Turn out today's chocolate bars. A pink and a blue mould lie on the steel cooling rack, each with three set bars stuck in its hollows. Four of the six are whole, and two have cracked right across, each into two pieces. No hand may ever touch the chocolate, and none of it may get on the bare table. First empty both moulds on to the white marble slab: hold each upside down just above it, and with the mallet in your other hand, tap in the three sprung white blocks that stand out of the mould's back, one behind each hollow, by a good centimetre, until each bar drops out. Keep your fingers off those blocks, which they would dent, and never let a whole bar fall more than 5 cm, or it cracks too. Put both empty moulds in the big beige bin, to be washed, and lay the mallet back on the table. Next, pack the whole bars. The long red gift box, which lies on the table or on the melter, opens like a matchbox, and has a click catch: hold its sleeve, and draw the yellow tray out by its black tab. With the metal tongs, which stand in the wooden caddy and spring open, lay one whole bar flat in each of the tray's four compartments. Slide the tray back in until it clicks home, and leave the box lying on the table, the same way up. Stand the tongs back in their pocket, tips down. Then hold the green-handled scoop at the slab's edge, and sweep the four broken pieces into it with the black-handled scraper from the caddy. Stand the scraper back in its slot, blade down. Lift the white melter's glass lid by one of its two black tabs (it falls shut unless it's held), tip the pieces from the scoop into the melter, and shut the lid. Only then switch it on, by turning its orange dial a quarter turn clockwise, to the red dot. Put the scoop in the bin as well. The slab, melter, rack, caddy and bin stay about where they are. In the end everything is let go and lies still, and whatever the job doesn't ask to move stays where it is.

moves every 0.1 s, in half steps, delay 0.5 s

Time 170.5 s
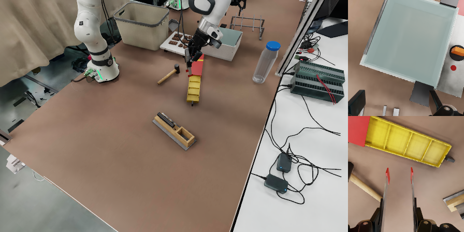C554 R514666459457589485523495403050e435558488 L597668581496595470401501514089e537553685

R473466609508518503500
R472464591506514503500
R473464595506514503500
R472464599506516503500
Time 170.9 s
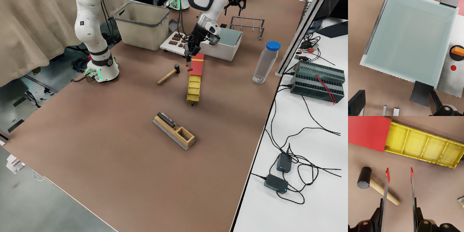C554 R514666472458590488517495402050e434557491 L597668581496595470401501514089e537553685

R472464611506518503500
R472464589506514503500
R474466591506514503500
R473466595506516503500
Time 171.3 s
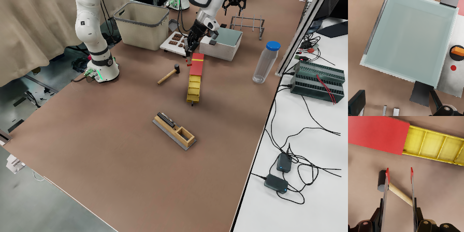C554 R514667483458590491511495401050e433557493 L597668581496595470401501514089e537553685

R476466603506516501500
R476466589506514501500
R479466582506512501500
R483468570506512501500
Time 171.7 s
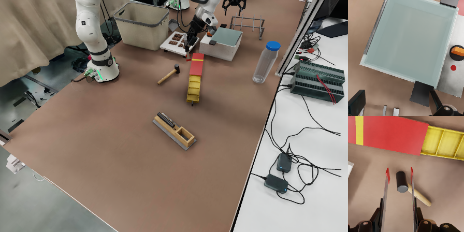C554 R514666495459591494506496400050e433557495 L597668581496595470401501514089e537553685

R484468564506512501500
R487470559504510501500
R487470555504508501500
R490470549504508501500
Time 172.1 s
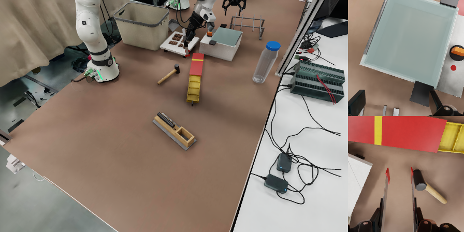C554 R513666507459591496500496400050e432557497 L597668581496595470401501514089e537553685

R491470545506508501500
R492470541506506501500
R492470541506506501500
R493470541506506501500
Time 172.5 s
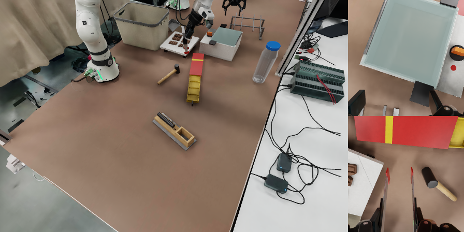C554 R512666513459591498496496400050e432557498 L597668581496595470401501514089e537553685

R492470537506506501500
R493470531506504501500
R494470527504504501500
R492470525
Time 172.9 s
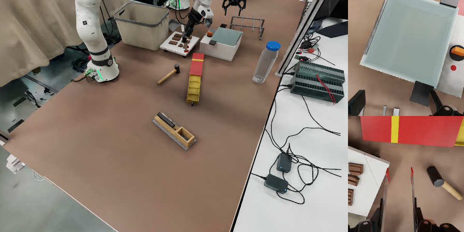C554 R511666517459591499494496400050e432557499 L597668581496595470401501514089e537553685

R492470523
R492470523
R493470519
R492474513
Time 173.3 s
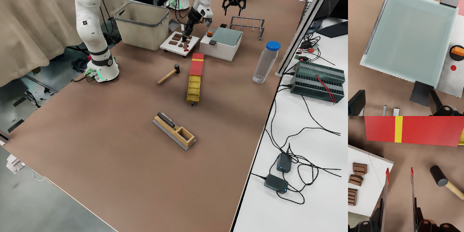C554 R511666519459591500493496400050e432557499 L597668581496595470401501514089e537553685

R491482505
R492492499
R494500497
R498504498
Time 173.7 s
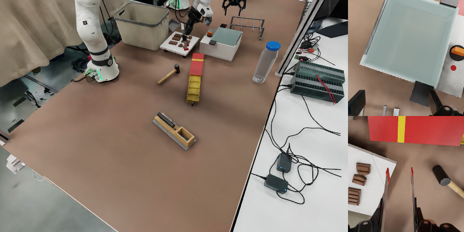C554 R512665521460592501492497400050e431556499 L597668581496595470401501514089e537553685

R500504498
R502504498
R502504498
R502504498
